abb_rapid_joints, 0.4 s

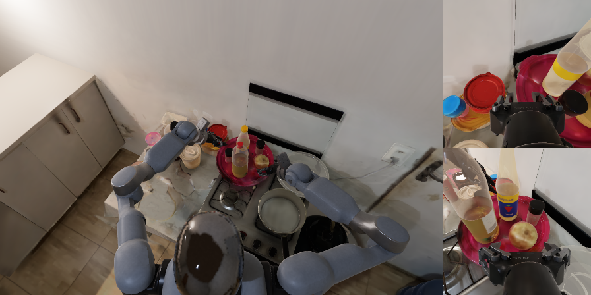R joints 1 26 -52 106 84 -39 13, 575 -209 262, 60 31 -73, 50 -86 5, 100. L joints -6 -66 50 -53 -59 40 29, 728 0 245, 37 -56 -74, -79 -62 7, 43. Camera -125 -38 1422, 57 3 -82, 3 -100 -2
T_ROB_R: MoveAbsJ [0.8,26.0,-51.6,106.3,83.6,-39.0,13.4], vmax, fine, tool0;
T_ROB_R: g_MoveTo 100.4;
T_ROB_L: MoveAbsJ [-6.2,-65.6,50.2,-52.8,-58.8,40.2,29.0], vmax, fine, tool0;
T_ROB_L: g_MoveTo 43.3;

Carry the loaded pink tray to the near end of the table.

T_ROB_R: MoveAbsJ [20.4,25.2,-71.7,104.3,59.4,-38.1,-13.2], vmax, fine, tool0;
T_ROB_R: g_MoveTo 73.4;
T_ROB_L: g_MoveTo 42.4;
